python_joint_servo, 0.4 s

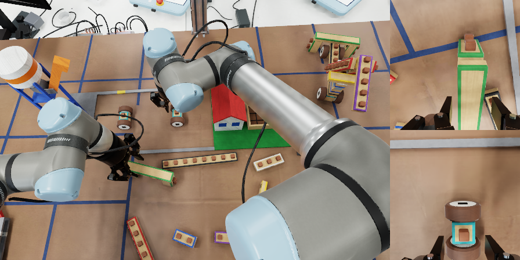R joints 117 -47 70 -114 -90 25, 612 86 75, 0 0 -100, 3 -100 0, 48. L joints -86 -91 -128 -57 75 289, 402 194 98, -7 -27 -96, 97 -25 0, 48. Camera 192 -19 828, 41 5 -91, 0 -100 -5
right.servo_j([2.042, -0.826, 1.217, -1.989, -1.569, 0.441])
right.gripper.move(0.048)
left.servo_j([-1.509, -1.587, -2.226, -0.988, 1.311, 5.038])
left.gripper.move(0.048)

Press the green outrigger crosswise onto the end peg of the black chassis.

left.servo_j([-1.515, -1.599, -2.236, -0.966, 1.311, 5.034])
